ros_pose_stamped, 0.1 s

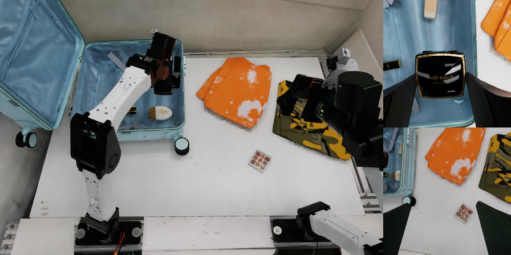R 250 -229 362, 88 19 -44, 6 -95 -30, 95. L 459 137 192, 64 -2 -76, -6 -100 -2, 70. Camera -180 37 955, 51 1 -86, -1 -100 -1
right_pose: {position: {x: 0.2495, y: -0.2292, z: 0.3616}, orientation: {x: -0.848, y: 0.053, z: -0.507, w: 0.146}}
right_gripper: {position: 0.0950}
left_pose: {position: {x: 0.4590, y: 0.1368, z: 0.1917}, orientation: {x: 0.939, y: -0.030, z: 0.343, w: 0.001}}
left_gripper: {position: 0.0699}

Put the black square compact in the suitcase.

right_pose: {position: {x: 0.2497, y: -0.2294, z: 0.3618}, orientation: {x: -0.848, y: 0.053, z: -0.507, w: 0.146}}
left_pose: {position: {x: 0.4928, y: 0.1548, z: 0.1816}, orientation: {x: 0.933, y: -0.032, z: 0.359, w: 0.023}}
left_gripper: {position: 0.0293}
